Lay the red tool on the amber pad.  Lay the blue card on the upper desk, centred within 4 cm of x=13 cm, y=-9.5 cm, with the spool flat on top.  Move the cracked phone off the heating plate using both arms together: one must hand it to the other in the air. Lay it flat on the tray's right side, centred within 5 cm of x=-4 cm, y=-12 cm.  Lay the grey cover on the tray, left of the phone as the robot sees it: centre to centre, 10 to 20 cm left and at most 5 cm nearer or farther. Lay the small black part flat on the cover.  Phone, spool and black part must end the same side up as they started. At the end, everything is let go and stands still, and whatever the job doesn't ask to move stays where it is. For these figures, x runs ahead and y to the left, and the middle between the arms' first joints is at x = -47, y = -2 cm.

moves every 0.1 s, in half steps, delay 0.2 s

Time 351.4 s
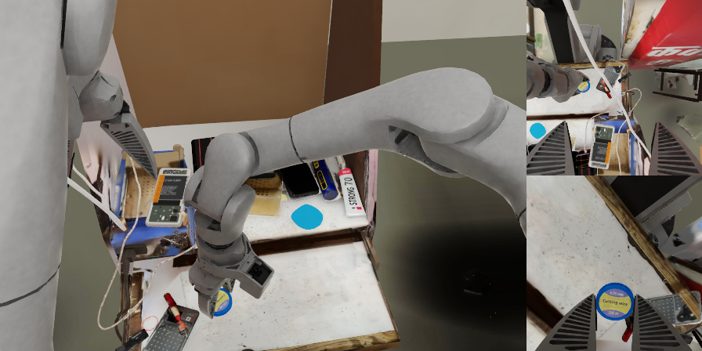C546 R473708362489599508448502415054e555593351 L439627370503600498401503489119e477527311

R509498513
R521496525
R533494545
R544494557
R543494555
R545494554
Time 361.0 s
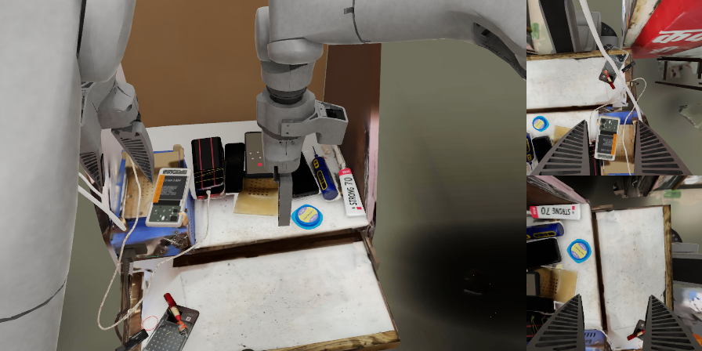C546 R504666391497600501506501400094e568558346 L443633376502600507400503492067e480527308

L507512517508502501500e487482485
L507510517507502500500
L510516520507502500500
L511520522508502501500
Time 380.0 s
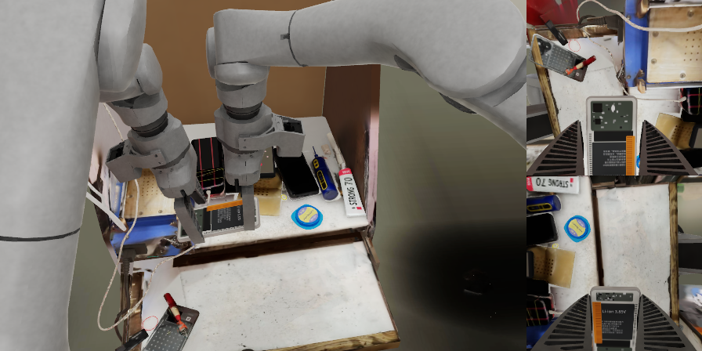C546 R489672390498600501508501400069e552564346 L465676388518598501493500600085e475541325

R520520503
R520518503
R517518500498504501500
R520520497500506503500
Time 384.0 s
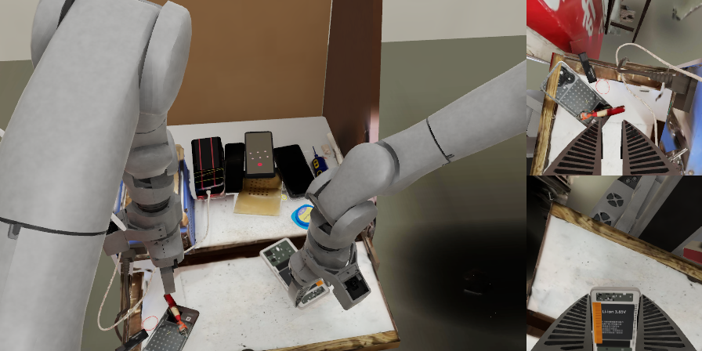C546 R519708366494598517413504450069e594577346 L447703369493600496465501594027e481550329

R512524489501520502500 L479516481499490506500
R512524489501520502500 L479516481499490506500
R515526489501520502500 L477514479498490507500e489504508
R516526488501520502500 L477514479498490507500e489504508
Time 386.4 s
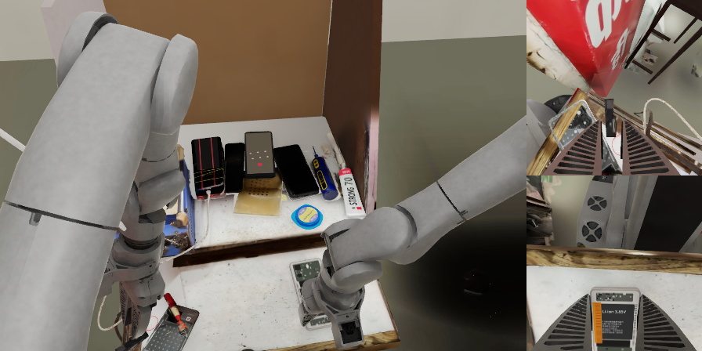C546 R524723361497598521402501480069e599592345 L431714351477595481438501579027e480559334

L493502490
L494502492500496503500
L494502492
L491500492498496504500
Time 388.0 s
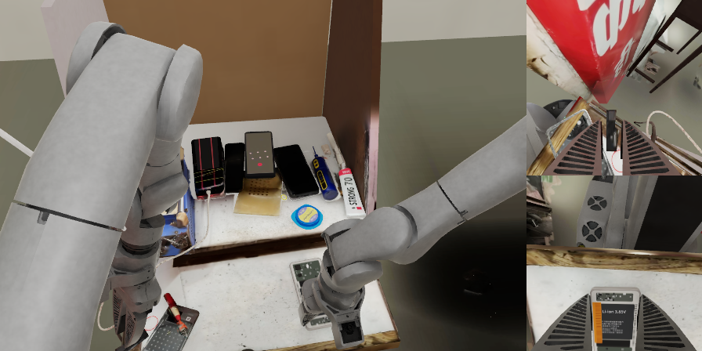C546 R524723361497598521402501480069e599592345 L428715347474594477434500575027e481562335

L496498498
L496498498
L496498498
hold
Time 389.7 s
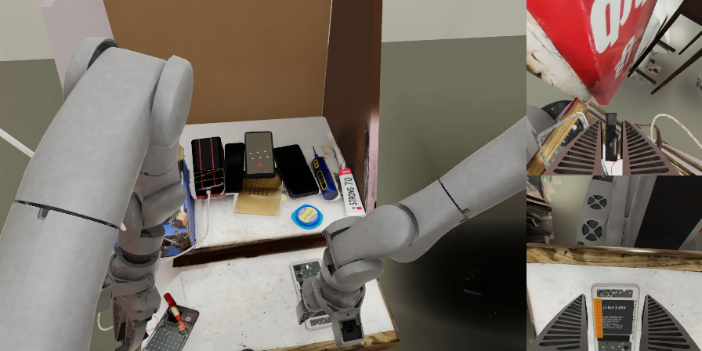C546 R524721362497598522402501481083e600590345 L427721347474594477434500575027e478567337

R500472497500490500500 L504508502
R500472500503486500500 L504506502
R500472503504482502500 L504504502502498499495
R500474503504480502500 L504504502502498499495
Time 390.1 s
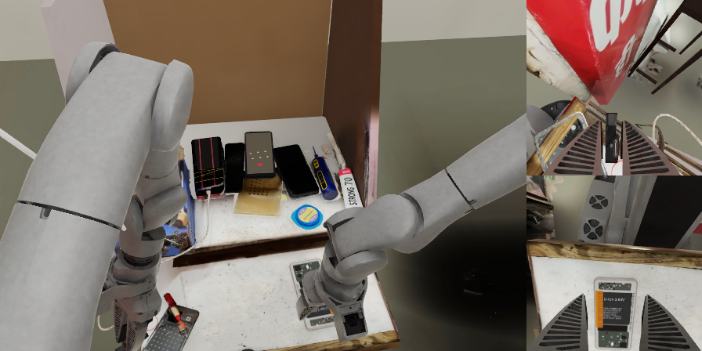C546 R524716362496597522403501477083e601587344 L427723347474594477434500575027e478568338

R500484503503486500500 L501502502500500500494
R501484502502488499500 L500502500500500500494
R500482500503484500500 L502500499500500500494
R501484502503486500500 L502500499500500500494
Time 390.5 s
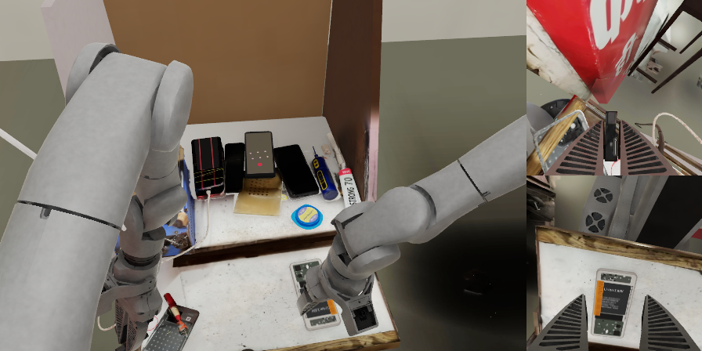C546 R524712363492597524406501466083e604582343 L427723347474594477433500575017e478568338

R501484502501488502500 L500500500500500500495
R500484500503486500500 L500500500500500500495
R501484502503486500500 L500500500500500500495
R500488497500490500500e510498493 L500500500500500500495
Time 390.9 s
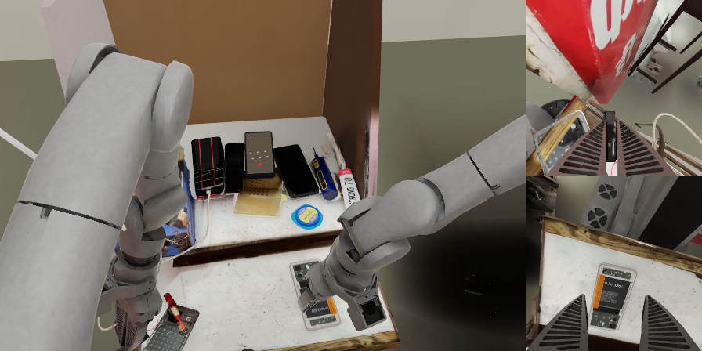C546 R524709365489596526410501457083e605579341 L427723347474594477433500574011e478568338

R502490499500492500500e510500493 L500500500500500500507
R500490500502490499500
R502490499502490499500
R502490499502490499500
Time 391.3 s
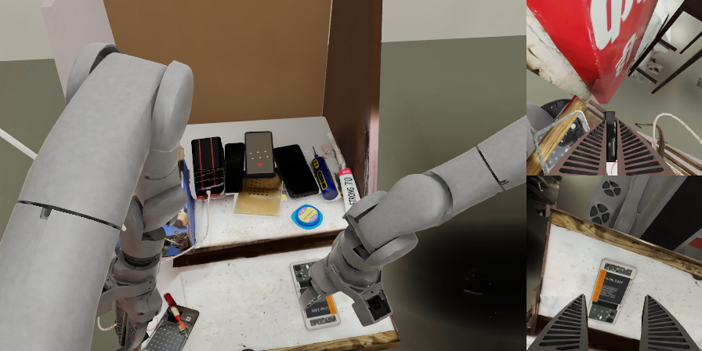C546 R524707365487596526413501452083e607578340 L427723347474594477433500574011e478568338

R502492499500492500500
R500494497500492500500 L500496500
R502492499501492502500 L500492500
R503494498 L501492502
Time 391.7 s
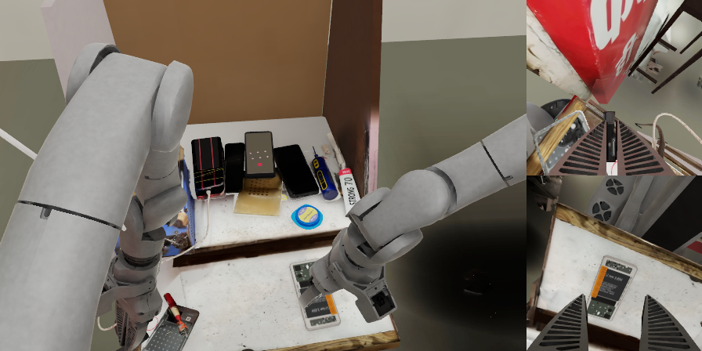C546 R523705365485595526415501447083e608576339 L427723347474594477433500574011e478568338

R503498498 L501494502
R502500496 L502494499
R502500496 L500492497
R502500496 L500492497
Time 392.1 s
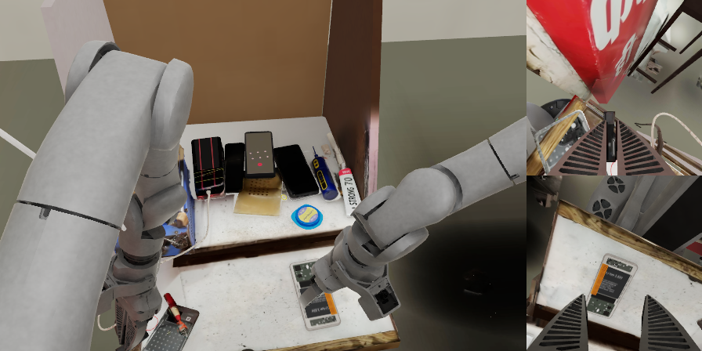C546 R523704366484595526416501445083e609576338 L427722347474594477433500574011e478567338

R502500496 L500492500
L500494500
L500494500
L499494498
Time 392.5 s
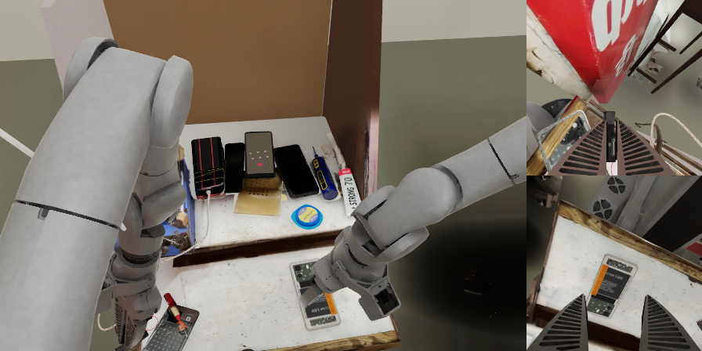C546 R524704366484595526416501445083e609576338 L427721347475594477433500574011e478566337

L499494498
L499492498
L499494498
L498496497
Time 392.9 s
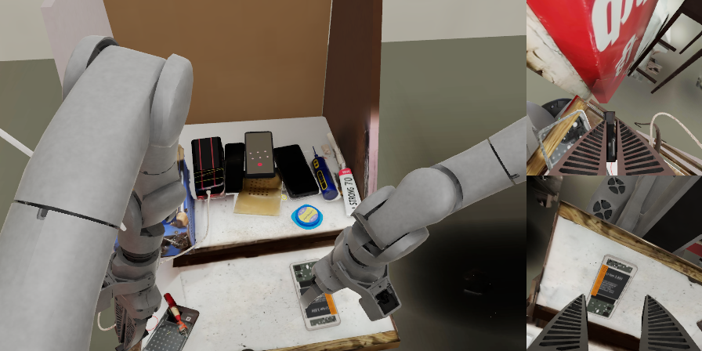C546 R524704365484595526417501445083e609576338 L428720347475594477433500574011e478566337

L498496497
L499496498
hold
hold
hold
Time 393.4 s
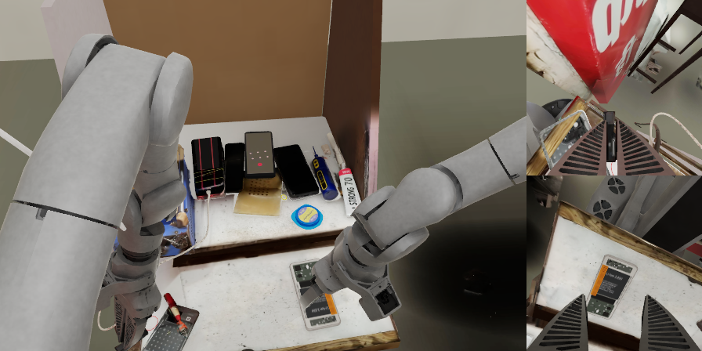C546 R524704365484595526417501445083e609576338 L427720347475594477433500574011e478565337

L505500496500494500500
L514500495500490500500
L522500493500482500500
L527500493500476500500
L526502491500478500500
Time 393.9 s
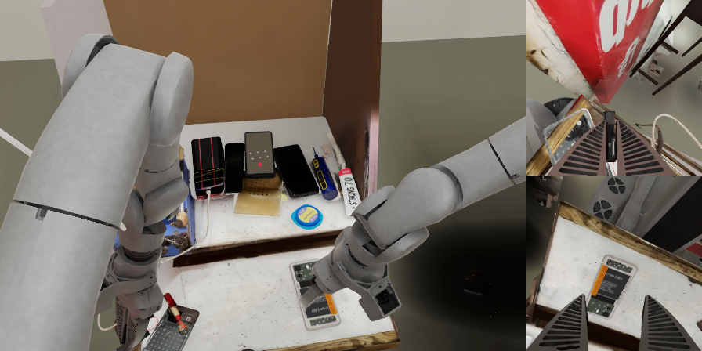C546 R524704365484595526417501445083e609576338 L429719346476594476430500571011e478565337

L527504490500478500500
L527502490500476500500
L526502491500476500500
L516502495500484500500
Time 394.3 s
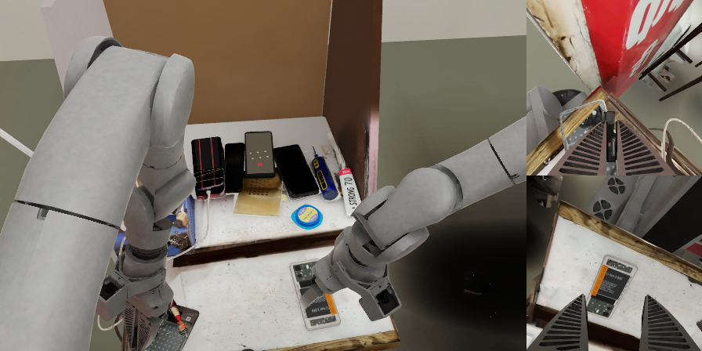C546 R524704365484595526417501445083e609576338 L435719344481594472418500557011e479566337

L515502497500486500500
L518504494500484500500e509510498
L520504493500482500500e510510500
L520502493500484500500
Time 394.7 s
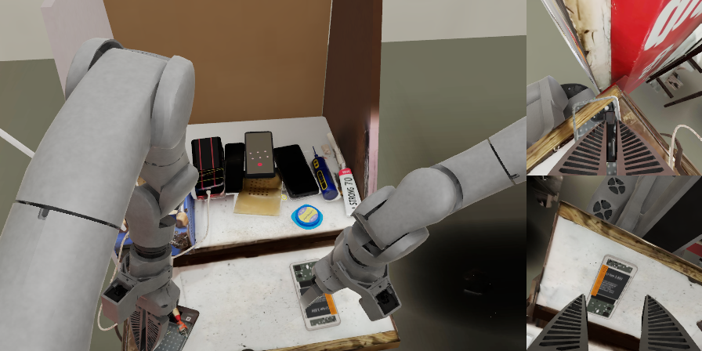C546 R524704365484595526417501445083e609576338 L439719343484594470411500546011e479567337

L511502495500490500500
L506504498498492501500
L508508497498490501500
L509508496500490500500
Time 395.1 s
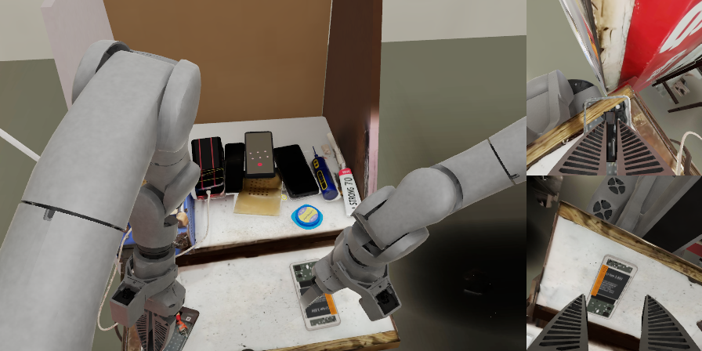C546 R524704365484595526417501445083e609576338 L442719342487594468408501539011e480568337

L505508496
L499508498
L499506498
L498504501
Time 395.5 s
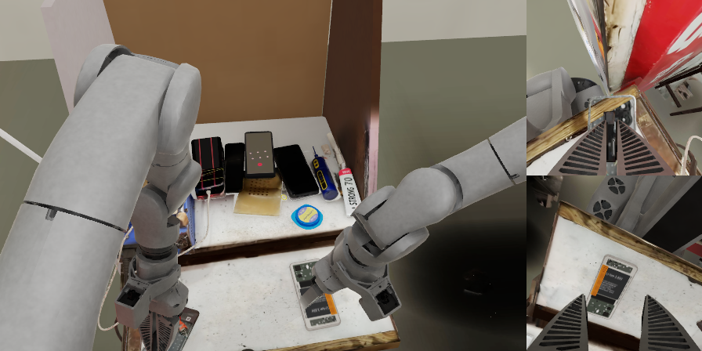C546 R524704365484595526417501445083e609576338 L444720342488594467406501535011e480569337

L500504503501498502540
L500504503501498502540
L498502501500500500540
L498502501500500500540
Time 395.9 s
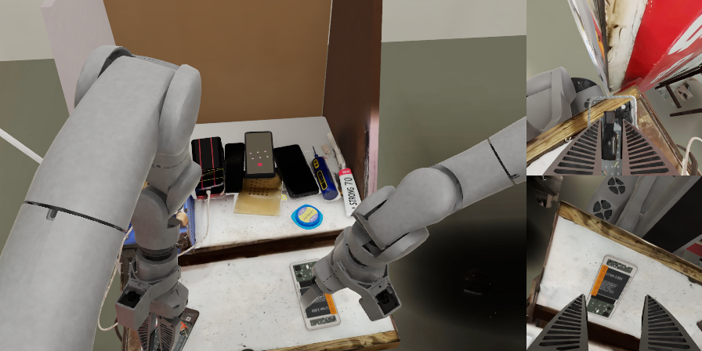C546 R524704365484595526417501445083e609576338 L444721342488594467406500535047e480569338

L500502500500500500530
L500500500500500500512
hold
hold
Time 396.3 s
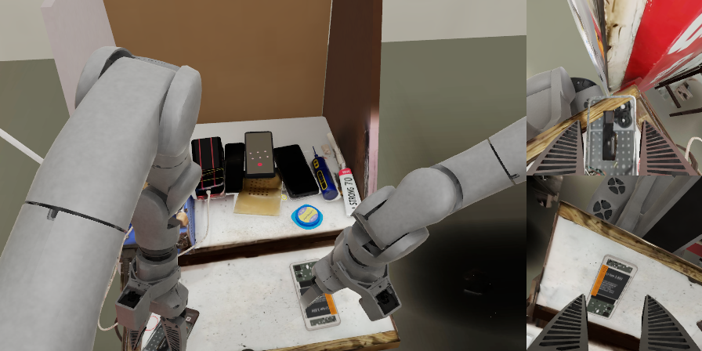C546 R524704365484595526417501445083e609576338 L444721342488594467406500535086e479569338

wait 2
L501502504506500498500
L503502508509500496500
L507500512511500495500
L505500514510500497500
L504500512510500497500
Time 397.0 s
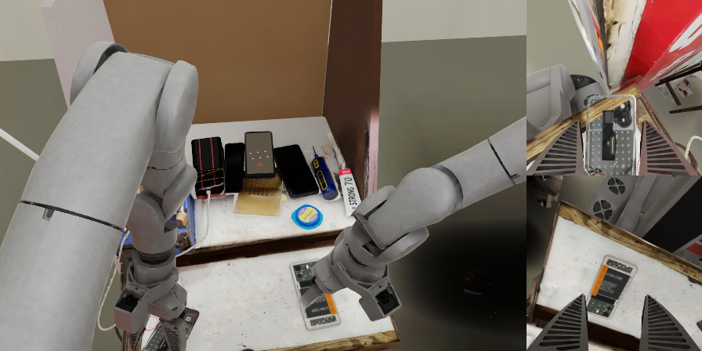C546 R524704365484595526417501445083e609576338 L444722342490595472406501535086e479567337

L504500509509500496500
L503502508
L502504506
L501506504
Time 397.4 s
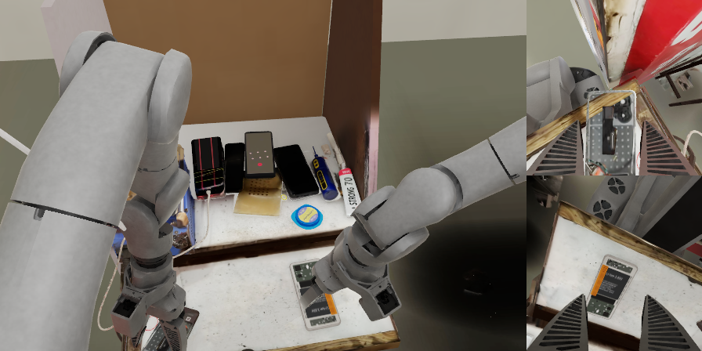C546 R524704365484595526417501445083e609576338 L444722343492597476406500535086e478564337

L502506503
L502506503
L501506504
L501506504
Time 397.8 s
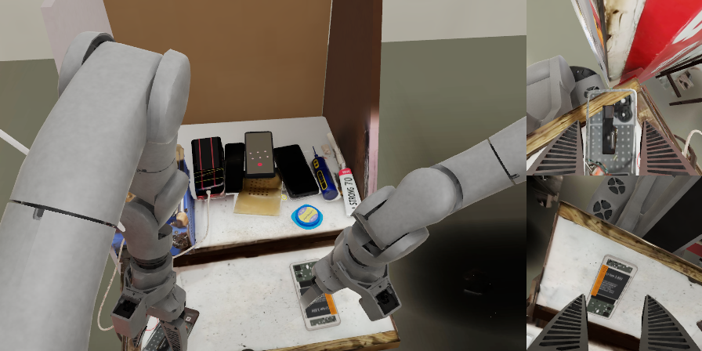C546 R524704365484595526417501445083e609576338 L444723344492597477406500535086e478565337

L500504503
L501506502
L501506502
L501506502
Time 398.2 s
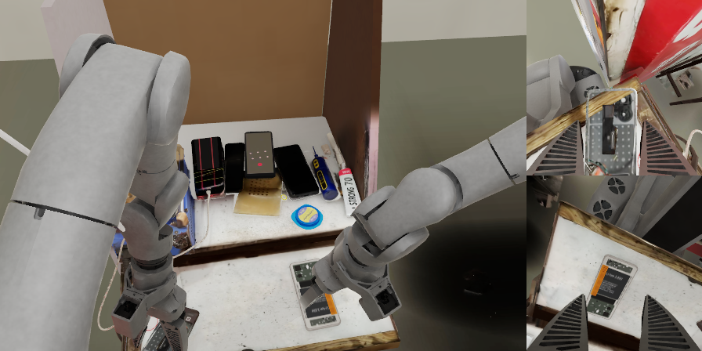C546 R524704365484595526417501445083e609576338 L444723344492597477406500535086e478565337

L501506504
L501506504
L501506504
L501504504
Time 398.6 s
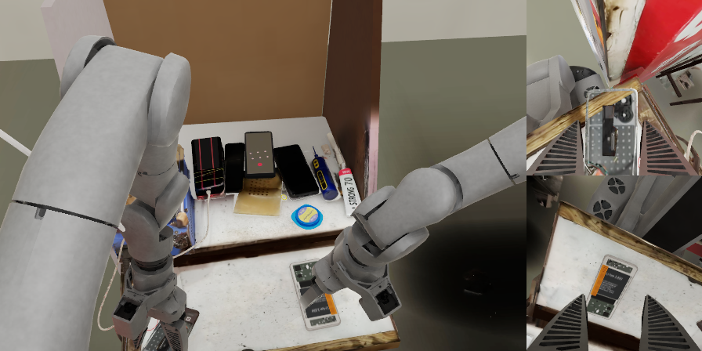C546 R524704365484595526417501445083e609576338 L444724344492597477406501535086e478566337

L501504504
L501504504
L501504504
L501504504
L501504504
L501504504
L501504504
L501504504
L501504504
L501504504
L501504504
L501502504
L501500504
L501500504500500500495
L501500504500500500495
L501500502500500500495
L502502499500500500495
L502502499500500500495
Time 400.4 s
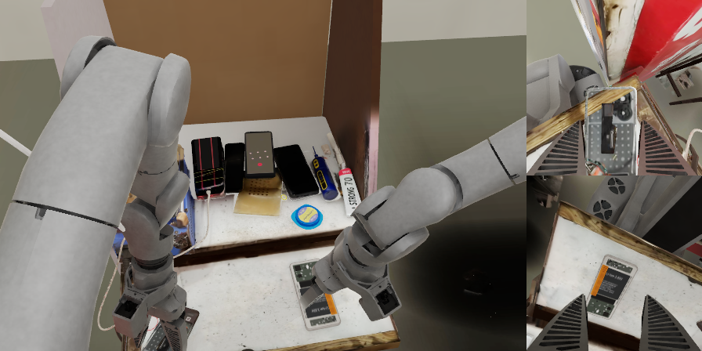C546 R524704365484595526417501445083e609576338 L444724344492597477406500535081e478566337

L502502499500500500495
L503496500500500500495
L503492500500500500495
L501488502500500500495
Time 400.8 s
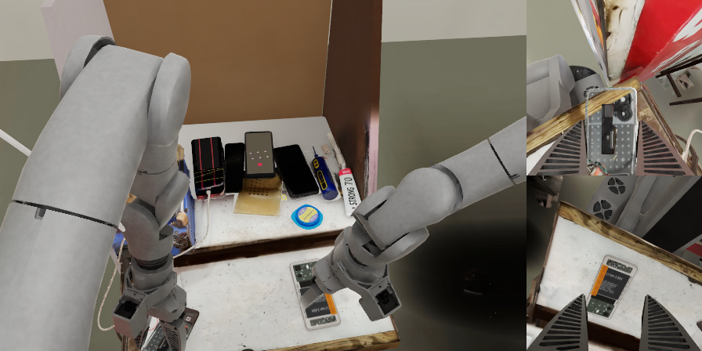C546 R524704365484595526417501445083e609576338 L444724344492597477406500535073e478565337

L502488499500500500495
L502490499500500500495
L502492499500500500495
L503496500500500500507
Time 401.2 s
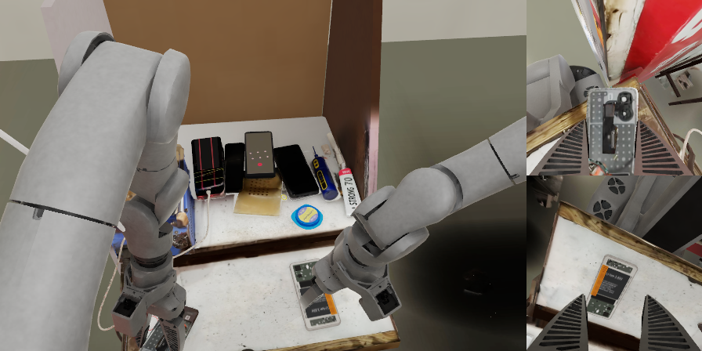C546 R524704365484595526417501445083e609576338 L444722344492597477406500534069e478564337

hold
hold
hold
hold
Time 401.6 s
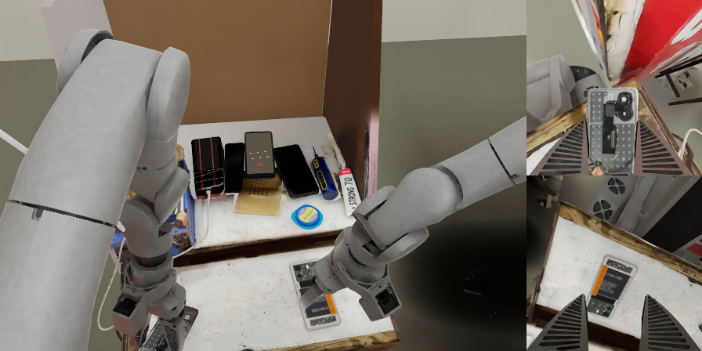C546 R524704365484595526417501445083e609576338 L444721344492597477406500534069e478564336

hold
L509498506500496500500
L515498511500494500500
L519500516500492500500
L521502515500490500500
L522502513500488500500
L522502513498488501500
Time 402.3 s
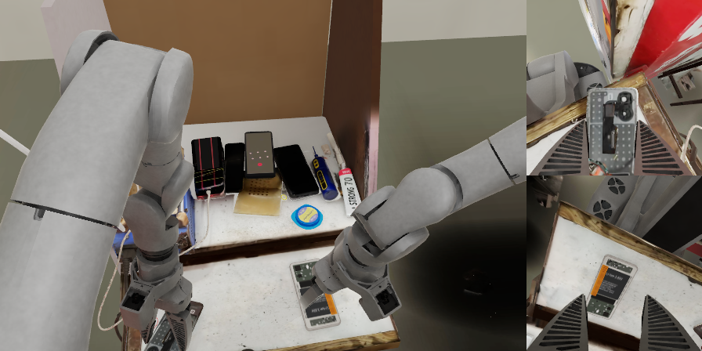C546 R524704365484595526417501445083e609576338 L448721347493597477404500529069e479564336

L521502515498490501500
L519504513498490501500
L521504512500490500500
L522502513500490500500
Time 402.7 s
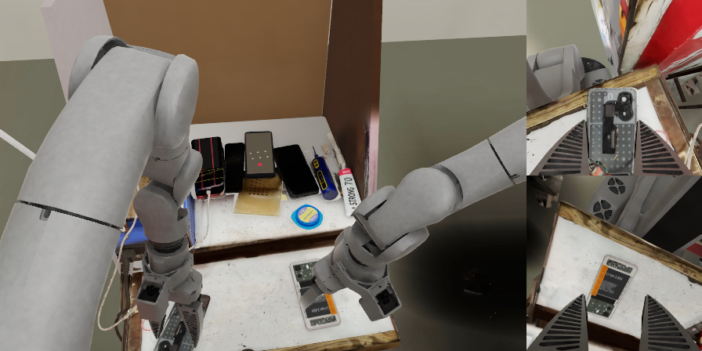C546 R524704365484595526417501445083e609576338 L454721351496597476402501520069e480566337

L515502511500492503500
L515502511500492503500
L520502510498490501500
L522502513500488500500
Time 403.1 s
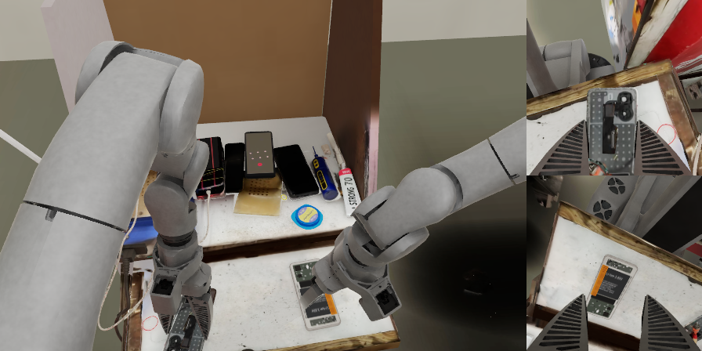C546 R524704365484595526417501445083e609576338 L458721354497597476401500513069e481568337

L519504513500488500500
L513502511498492501500
L514502509498492501500e512518499
L518504511498490501500e513518498
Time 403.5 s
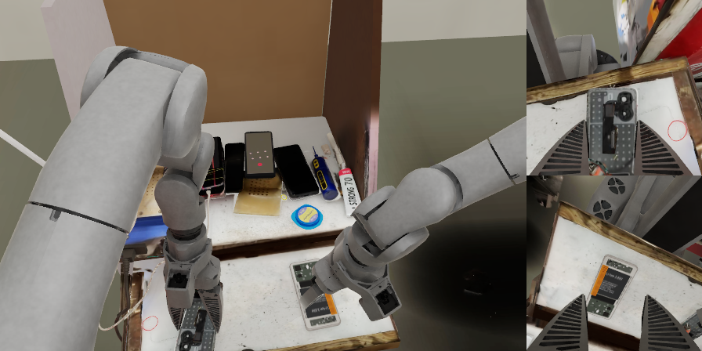C546 R524704365484595526417501445083e609576338 L462721356499597476400501506069e481570337

L521504512500490500500
L519504513501490502500
L513502511500492503500
L514502509498492501500
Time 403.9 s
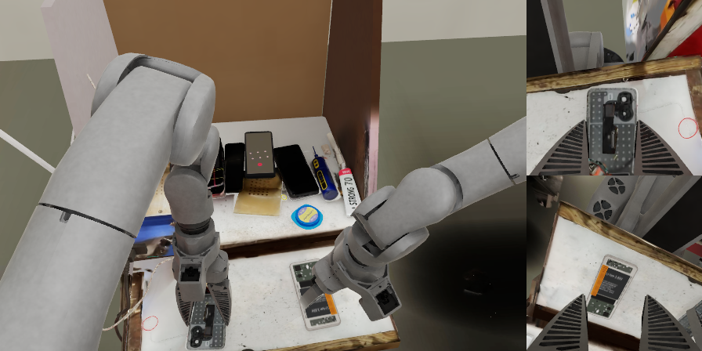C546 R524704365484595526417501445083e609576338 L468721360502597476400501497069e482573337

L517502510498490501500
L519502513498488501500
L518504514498490501500
L512504509500492500500
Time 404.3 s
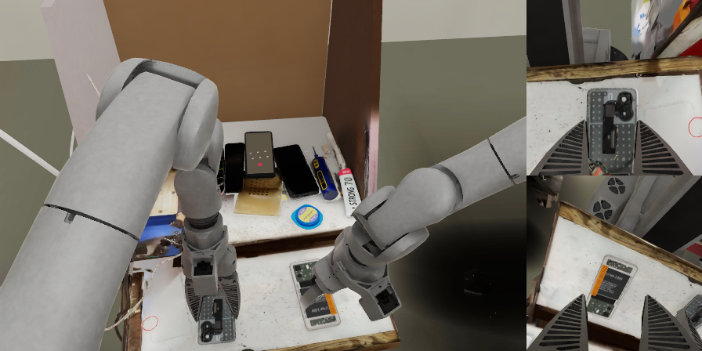C546 R524704365484595526417501445083e609576338 L471721362503597476400501491069e483575337

L512504506500494500500
L509506508500494503500e509518498
L510506510500494503500e509520498
L511506505498496501500
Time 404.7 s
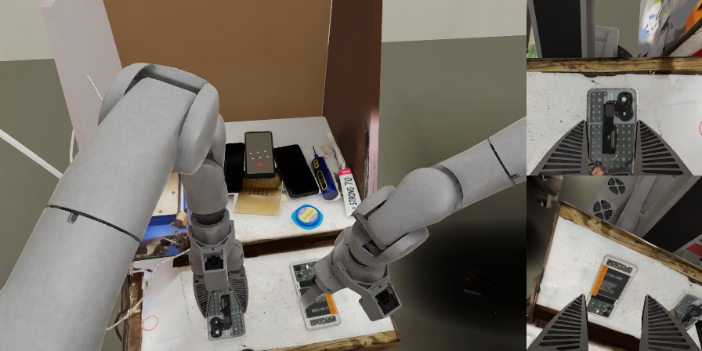C546 R524704365484595526417501445083e609576338 L475721365505597476401501485069e483577338

L506504501
L501508502
L502510503
L502510503
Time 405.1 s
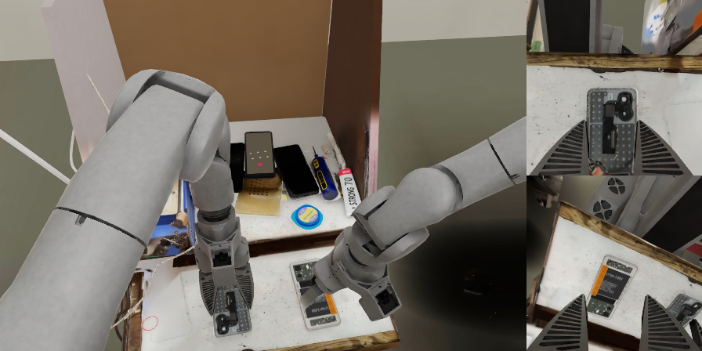C546 R524704365484595526417501445083e609576338 L478721367505597476402501482069e484579338

L498510501
L498508501
L497506500
L496504498
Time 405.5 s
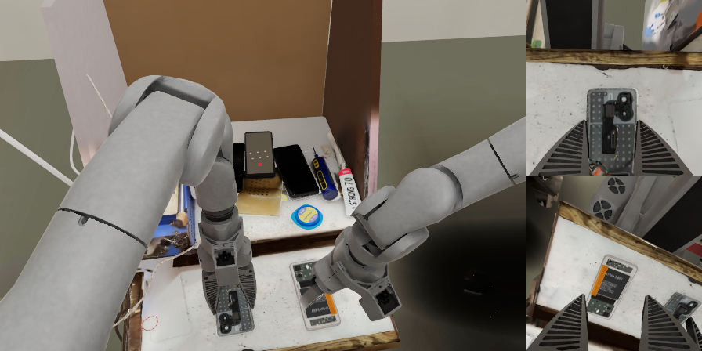C546 R524704365484595526417501445083e609576338 L479723368505597476402501483069e484581338

L495502496500498500514
L493502498500498500514
L494502502501498502508
L495502504
